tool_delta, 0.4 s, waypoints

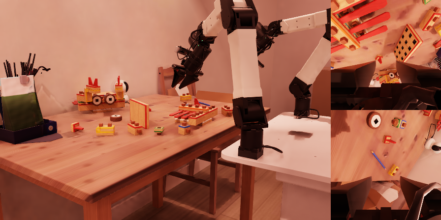R 350 118 1541, -62 71 33, -76 -65 -2, 47. L 48 172 1262, -53 80 28, -71 -24 -66, 40. Camera 334, 0 21 98, 100 0 0

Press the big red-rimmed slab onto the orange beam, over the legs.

R500500500500500500501 L461579571527522512499
